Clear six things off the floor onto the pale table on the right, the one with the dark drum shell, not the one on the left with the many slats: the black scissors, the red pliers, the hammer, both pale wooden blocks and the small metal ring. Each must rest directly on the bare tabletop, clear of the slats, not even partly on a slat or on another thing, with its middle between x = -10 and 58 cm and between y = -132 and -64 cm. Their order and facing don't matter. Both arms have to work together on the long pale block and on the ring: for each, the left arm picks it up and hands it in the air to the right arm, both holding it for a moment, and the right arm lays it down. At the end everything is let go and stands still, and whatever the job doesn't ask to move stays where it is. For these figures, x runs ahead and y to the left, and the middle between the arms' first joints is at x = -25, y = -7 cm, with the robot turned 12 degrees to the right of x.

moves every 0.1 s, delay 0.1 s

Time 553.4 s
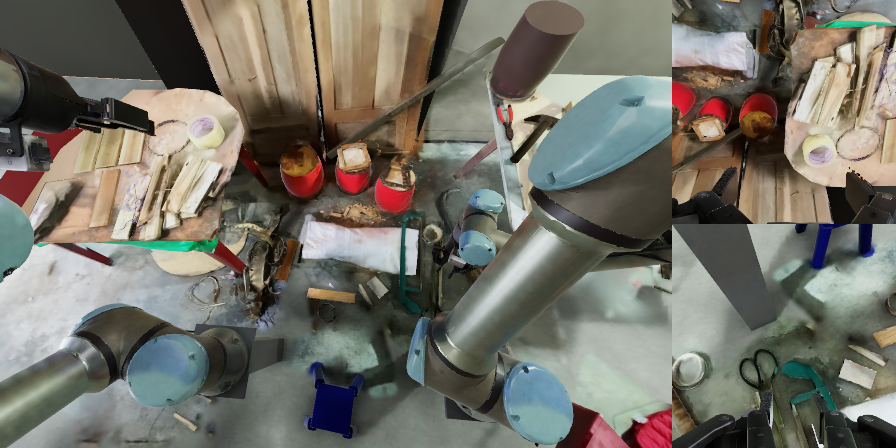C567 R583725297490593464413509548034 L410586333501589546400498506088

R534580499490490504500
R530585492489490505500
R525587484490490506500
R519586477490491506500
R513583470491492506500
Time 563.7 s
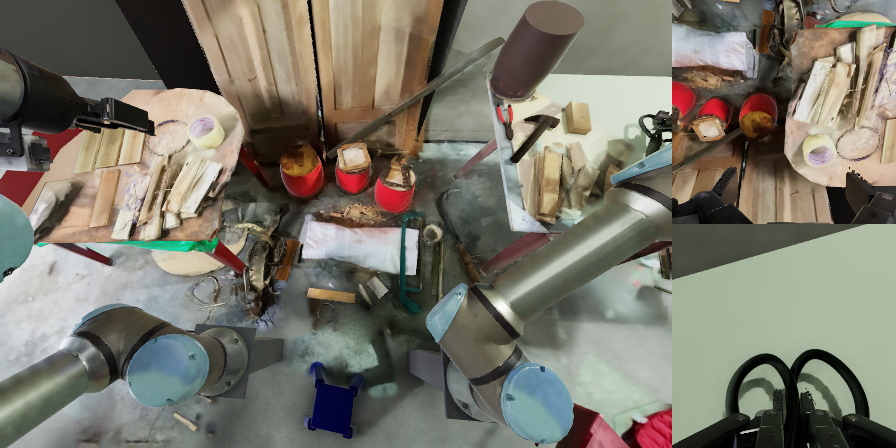C567 R754676401537577552582500443016 L410586333501589546400498506088

R500517500
R500518500
R500510500
R500506500
R500504500
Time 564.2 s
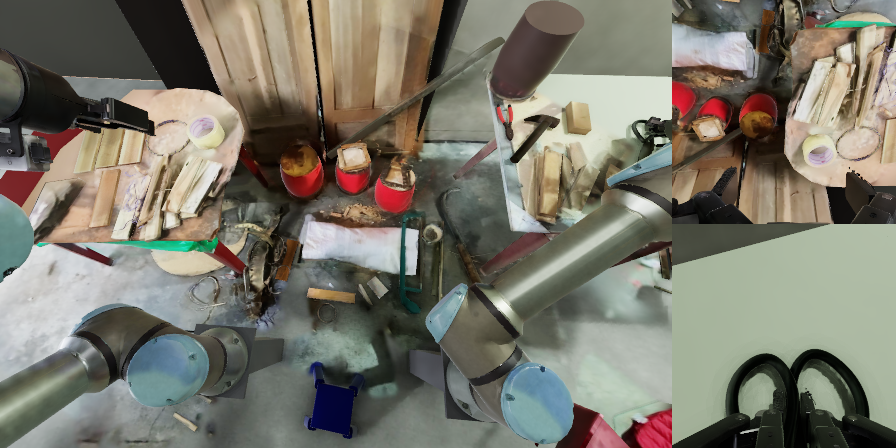C567 R754681401537577552582500443016 L410586333501589546400498506088

R500504500499500501514
R500502500500500500514
R500500500500500500514
R499501500500500500507
R499493500
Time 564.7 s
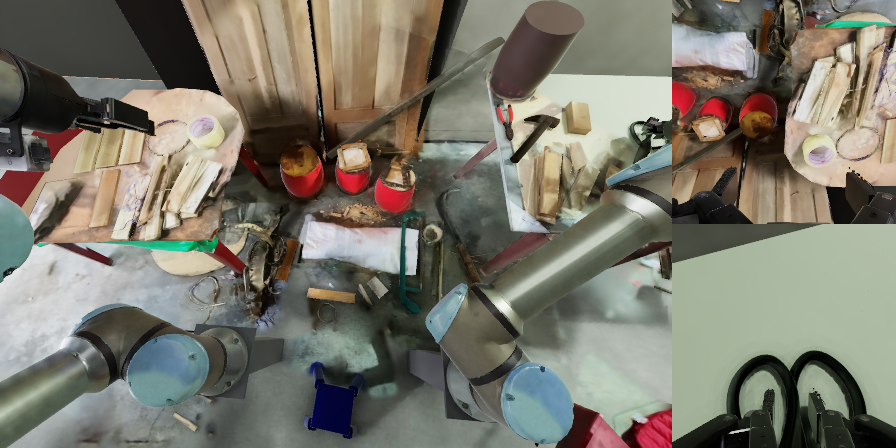C567 R755682401536577552582500443030 L410586333501589546400498506088

R499486500
R499468500500501500500
R498456500500503500500
R496452499500511500534
R493456499499518500534
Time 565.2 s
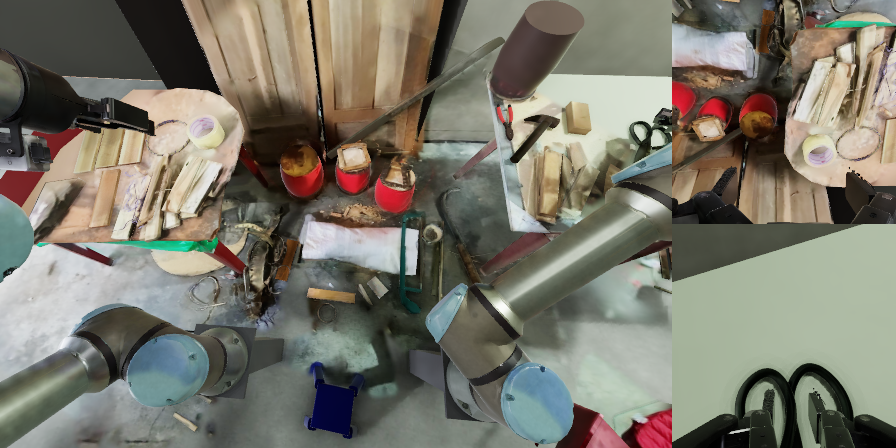C567 R754672400537578550580500440030 L410586333501589546400498506088

R490461498499522501534
R488463498499522501520
R486464498499522501507
R484465498499523501500
R483464498499523501500
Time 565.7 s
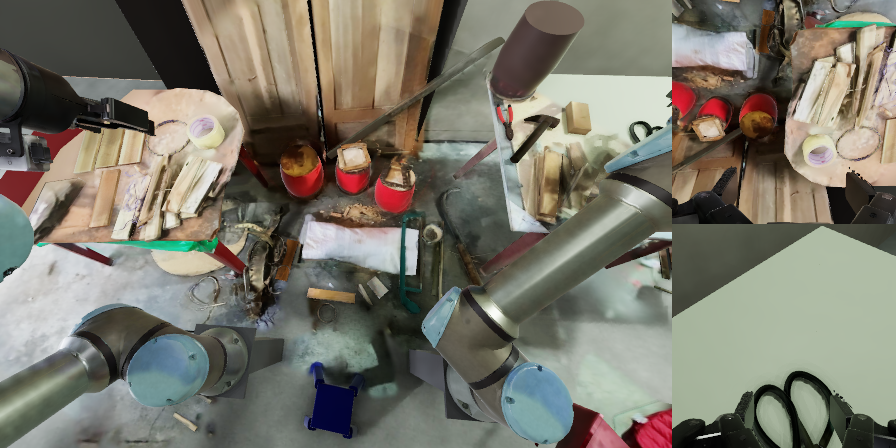C567 R750655399551579534556500417064 L410586333501589546400498506088

R482464498500523501500
R483466498500521501500
R484468498500520501500
R487473499500516501500
R489477500500513501500
